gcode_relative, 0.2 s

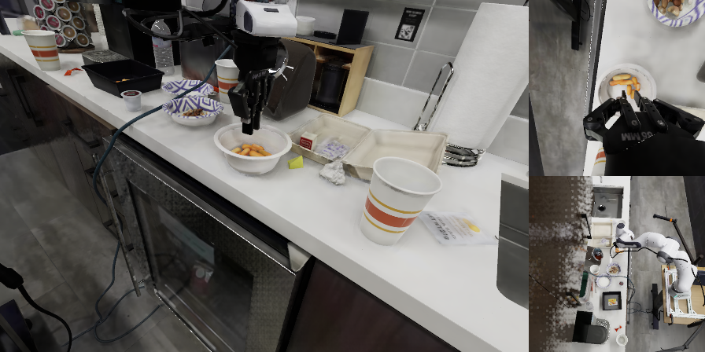R 577 -372 80, 1 0 -100, 97 23 1, 25. Camera 207 -687 304, 66 48 -58, 64 -76 10

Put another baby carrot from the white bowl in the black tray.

G91 G1 X-0.4 Y-4.8 Z-2.6 A0.0 B0.0 C-0.4 S24.2
